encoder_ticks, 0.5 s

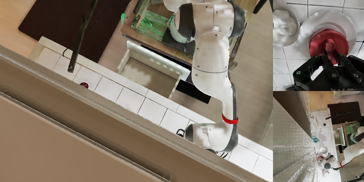R joints 24 25 -3 -102 -4 135 24, 647 237 87, 14 -1 -99, 1 100 -1, 24. Camera 707 41 1516, -20 -9 -98, -39 92 0
2316,2330,2016,886,2005,3586,2317,24

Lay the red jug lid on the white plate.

2315,2325,2017,879,2012,3584,2308,48
